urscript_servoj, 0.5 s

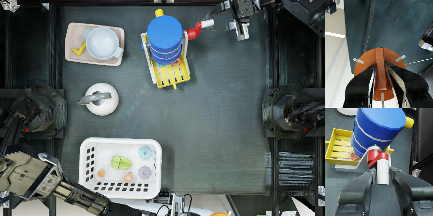R joints -64 3 25 68 60 -121, 274 -130 192, -12 84 -53, 94 27 21, 20. L joints -38 33 -8 132 56 28, -292 -116 317, 2 -96 29, 96 -6 -26, 12. Camera 8 16 870, 1 -1 -100, 0 -100 1
servoj([-1.1139, 0.0452, 0.4377, 1.1894, 1.0533, -2.1111]) # right
rq_move(168) # right
servoj([-0.6572, 0.5723, -0.1371, 2.3113, 0.9791, 0.4907]) # left
rq_move(205) # left

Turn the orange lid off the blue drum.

servoj([-1.1619, -0.0054, 0.4523, 1.1736, 1.1127, -2.0930]) # right
rq_move(89) # right
servoj([-0.6582, 0.5723, -0.1371, 2.3113, 0.9791, 0.4907]) # left
rq_move(255) # left
